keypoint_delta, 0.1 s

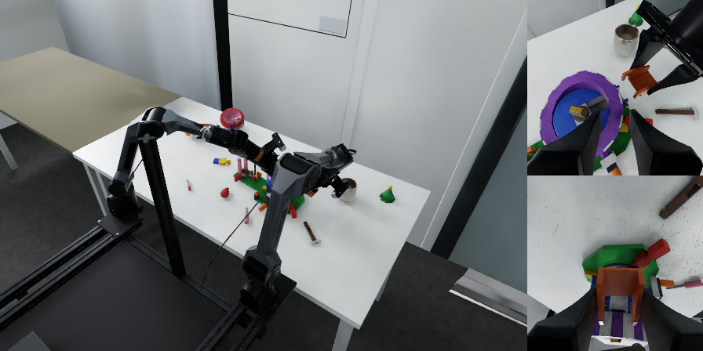R 168 826 946, -34 87 35, -65 5 -76, 41. L 72 777 972, 67 71 22, 31 0 -95, 31. Camera 948, 0 63 77, 100 -1 0

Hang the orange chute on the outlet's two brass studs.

R492498503491500492507500510 L500500500498500504501500496
